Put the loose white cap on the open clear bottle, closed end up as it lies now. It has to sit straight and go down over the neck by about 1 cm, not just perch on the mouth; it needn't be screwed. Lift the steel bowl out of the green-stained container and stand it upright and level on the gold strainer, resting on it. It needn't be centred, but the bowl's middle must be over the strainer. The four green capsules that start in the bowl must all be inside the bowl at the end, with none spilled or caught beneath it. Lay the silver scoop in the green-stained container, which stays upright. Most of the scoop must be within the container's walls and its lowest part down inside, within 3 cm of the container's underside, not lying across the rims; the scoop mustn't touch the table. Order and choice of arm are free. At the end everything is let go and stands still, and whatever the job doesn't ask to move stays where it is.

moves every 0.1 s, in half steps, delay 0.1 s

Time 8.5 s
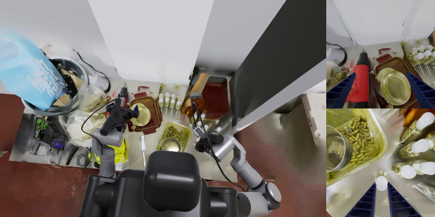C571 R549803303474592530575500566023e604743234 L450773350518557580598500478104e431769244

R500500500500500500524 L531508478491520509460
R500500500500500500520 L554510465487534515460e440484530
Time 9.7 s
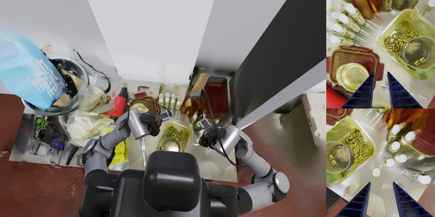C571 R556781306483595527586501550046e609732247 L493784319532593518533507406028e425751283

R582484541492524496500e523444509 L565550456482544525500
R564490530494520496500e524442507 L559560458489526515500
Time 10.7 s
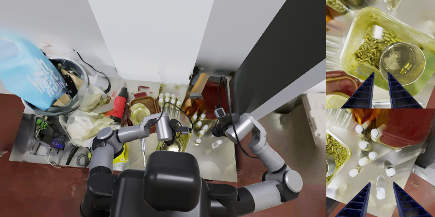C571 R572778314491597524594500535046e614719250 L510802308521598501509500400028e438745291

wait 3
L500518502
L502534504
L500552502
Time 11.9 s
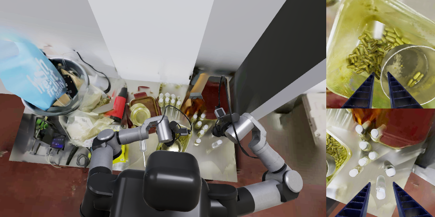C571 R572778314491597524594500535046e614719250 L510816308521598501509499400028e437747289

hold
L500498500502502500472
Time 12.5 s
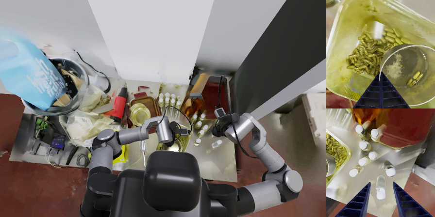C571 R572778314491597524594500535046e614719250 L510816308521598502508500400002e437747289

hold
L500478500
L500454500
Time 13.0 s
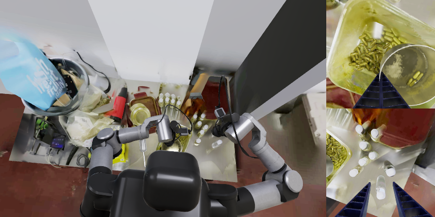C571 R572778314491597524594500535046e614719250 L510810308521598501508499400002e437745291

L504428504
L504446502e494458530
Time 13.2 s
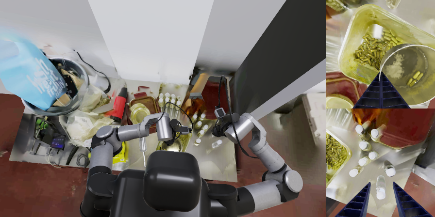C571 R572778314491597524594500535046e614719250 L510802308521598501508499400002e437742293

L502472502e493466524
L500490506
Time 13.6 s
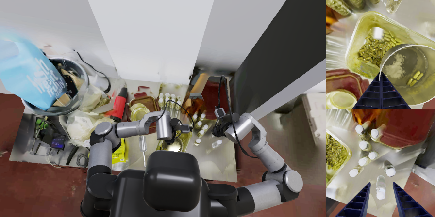C571 R572778314491597524594500535046e614719250 L510797308521598501508500400002e436738296

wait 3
L481496515500494500498
L462494530500488500498
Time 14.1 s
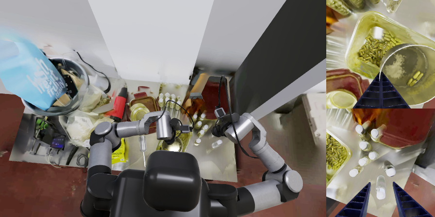C571 R572778314491597524594500535046e614719250 L510797309521598502509500400002e436738296

L437494552500478500498
L420492565500474498499e430470502
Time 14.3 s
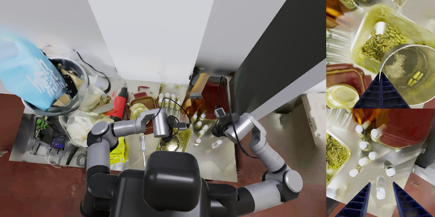C571 R572778314491597524594500535046e614719250 L505796313521598503514500401002e431737296

L405496578500470500498e422466499
L399498584502468500498
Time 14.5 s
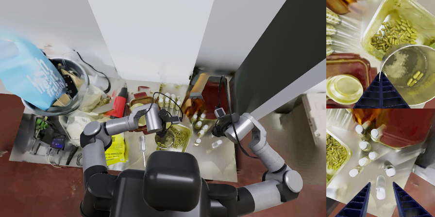C571 R572778314491597524594500535046e614719250 L496796320521598505524499403002e424734296

L397506584500466500498
L395510582500464500498
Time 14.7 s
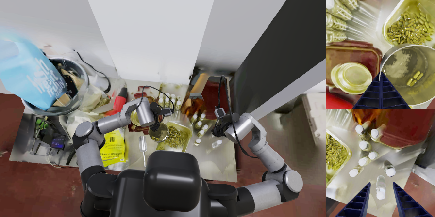C571 R572778314491597524594500535046e614719250 L483796330520598508537500407002e416731295

L397514582500464500498
L397518582498466500498
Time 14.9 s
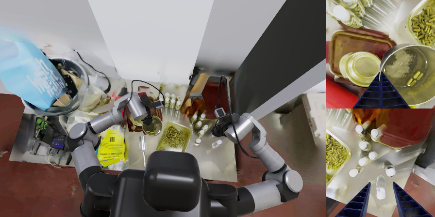C571 R572778314491597524594500535046e614719250 L475797337519598510546500411002e412730294

L407534572498466500498
L418548563500466500498
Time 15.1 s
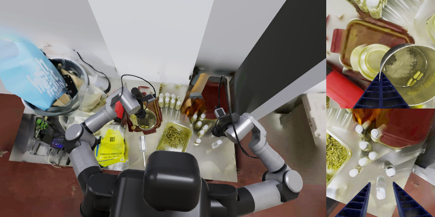C571 R572778314491597524594500535046e614719250 L465799345518598512556500417002e410729293

L445554539500476502498
L467552522498482502498
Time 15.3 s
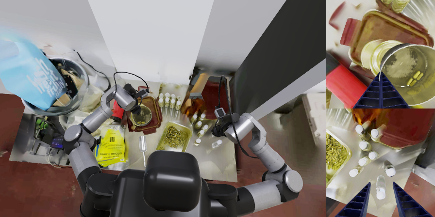C571 R572778314491597524594500535046e614719250 L456805352516598515566501425002e410731292

L488540507498488500498
L488530503500492500498
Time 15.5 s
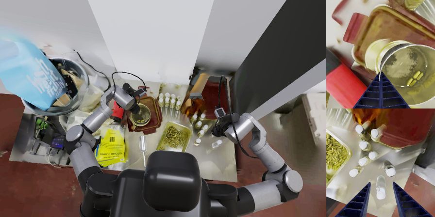C571 R572778314491597524594500535046e614719250 L456808353516598515569500428002e410732292

L498516502
L498508500
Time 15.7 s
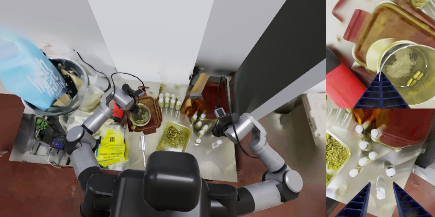C571 R572778314491597524594500535046e614719250 L455811353515598516570500429002e410732291

hold
hold
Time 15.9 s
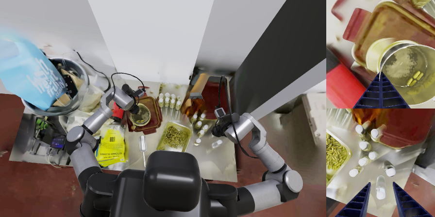C571 R572778314491597524594500535046e614719250 L455811353515598515571500429002e410733291

hold
L500502500500500500529
L500502498500500500528
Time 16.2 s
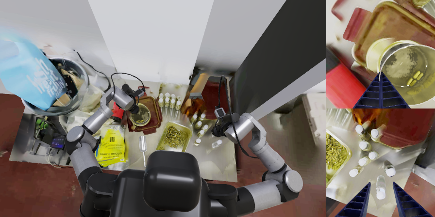C571 R572778314491597524594500535046e614719250 L455811353515598515571500429006e410733291

L500500498498500500520
hold
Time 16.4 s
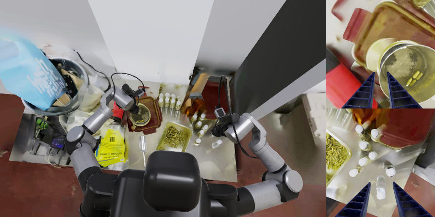C571 R572778314491597524594500535046e614719250 L455811353515598515571500429027e411733291

hold
hold
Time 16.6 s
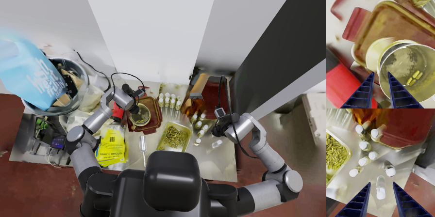C571 R572778314491597524594500535046e614719250 L455811353515598515571500429029e411733291

hold
L500478500500498500500
L500456500500496500500
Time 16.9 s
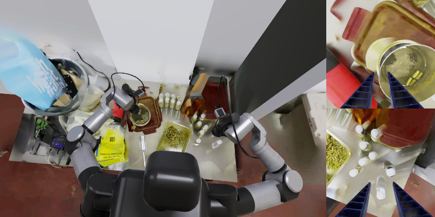C571 R572778314491597524594500535046e614719250 L455811353515598514571499429029e411732291

L502436500498486502500
L502430494496478502500
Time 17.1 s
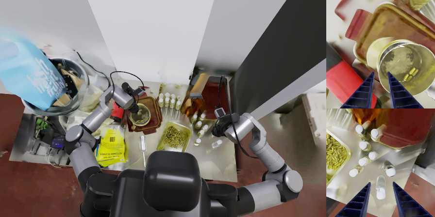C571 R572778314491597524594500535046e614719250 L455806352514598514573499432029e410731292

L510448471496476502500
L513472447496476502500
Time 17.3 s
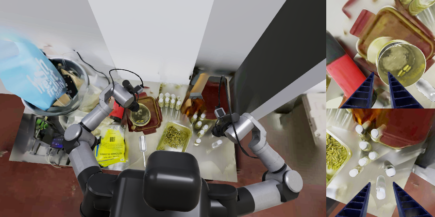C571 R572778314491597524594500535046e614719250 L455799351513598514579498439029e409729293

L520496411494474502500
L523504391494468504500
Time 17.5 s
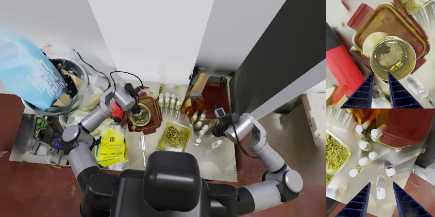C571 R572778314491597524594500535046e614719250 L457797344511599513585498447029e407729291

L528510378492468503500
L530510378492468503500
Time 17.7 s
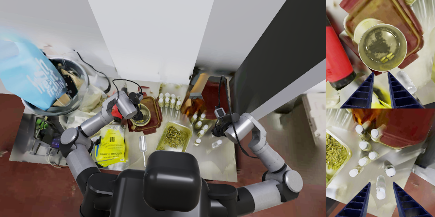C571 R572778314491597524594500535046e614719250 L459797333508599511591497459029e405731288

L528510376492466503500
L530510376492468501500e493510488
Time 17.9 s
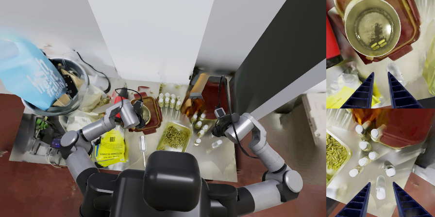C571 R572778314491597524594500535046e614719250 L463799318504600509597498476029e404735286

L530514376492468501500e497508492
L526516377492468503500
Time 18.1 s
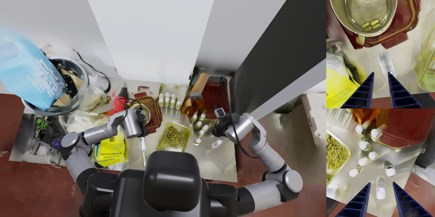C571 R572778314491597524594500535046e614719250 L465799308504600507599497486029e404736284

L525528389492470503500
L522538405492474501500
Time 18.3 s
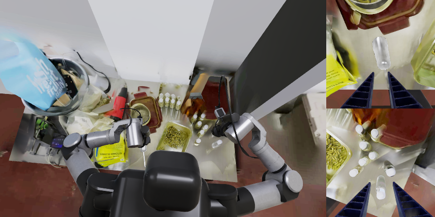C571 R572778314491597524594500535046e614719250 L468801297501600505600499498029e405739283

L514536435492480501500e504508496
L509530454494486502500e498490508
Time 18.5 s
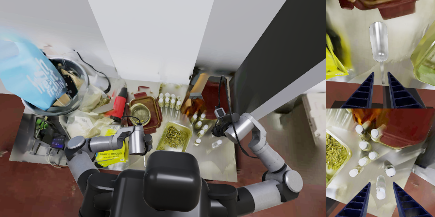C571 R572778314491597524594500535046e614719250 L470805288501600502600499508029e407742281

L499514484500494502500
L499506492
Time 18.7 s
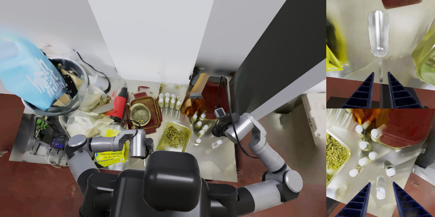C571 R572778314491597524594500535046e614719250 L471808285500600501599500512029e407742282

hold
hold
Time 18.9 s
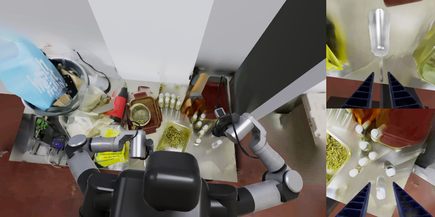C571 R572778314491597524594500535046e614719250 L471808284500600501599500512029e407742282

hold
L498524500
L498546500
L496560496
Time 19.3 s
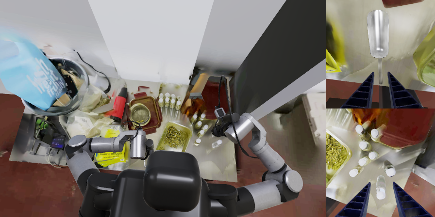C571 R572778314491597524594500535046e614719250 L471811285501600502599499512029e407742281

L498564496e500504496
L496550496e500498502
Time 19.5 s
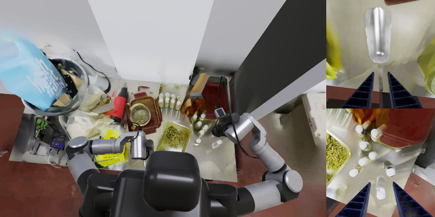C571 R572778314491597524594500535046e614719250 L471817285501600501599499512029e407744280

L492534499
L496516502
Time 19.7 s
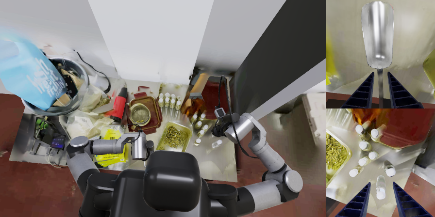C571 R572778314491597524594500535046e614719250 L471822285500600501599499512029e407744280

L498506498
hold
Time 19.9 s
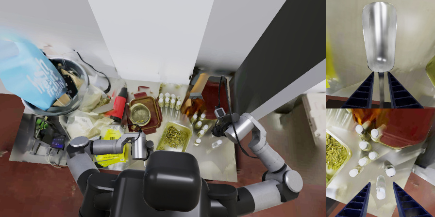C571 R572778314491597524594500535046e614719250 L470823285500600501599500512029e407744280

hold
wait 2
L498502500500498500470
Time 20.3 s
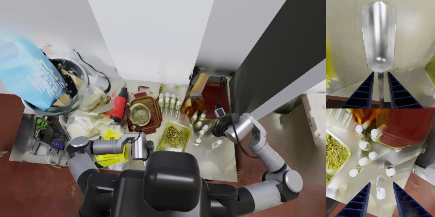C571 R572778314491597524594500535046e614719250 L471823285500600501599500512029e407744280

L498502500500498500470
L500500500500500500484
